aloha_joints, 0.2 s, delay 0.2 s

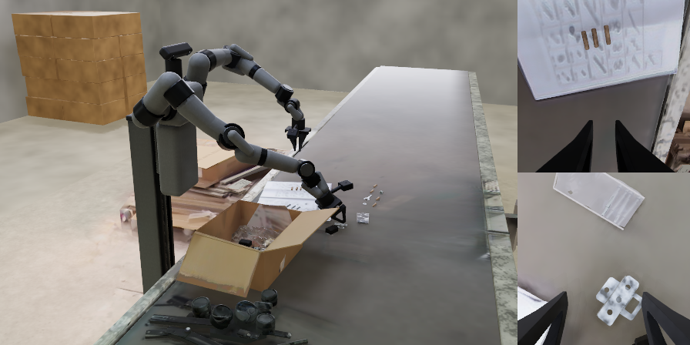R joints -41 -15 -32 -33 11 35 -16, 601 70 32, 42 39 -82, 66 -75 -1, 61. L joints -70 84 -82 -103 2 10 -60, 350 392 176, 0 0 -100, -100 -2 0, 18. Camera 903 -1660 839, -32 89 -34, 94 34 0
[-1.230, 1.464, -1.426, -1.798, 0.027, 0.167, -1.053, 0.20, -0.710, -0.263, -0.567, -0.580, 0.188, 0.609, -0.278, 0.68]

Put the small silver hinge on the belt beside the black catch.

[-1.230, 1.464, -1.426, -1.798, 0.027, 0.167, -1.053, 0.21, -0.803, -0.052, -0.817, -0.911, 0.623, 0.769, -0.100, 0.69]
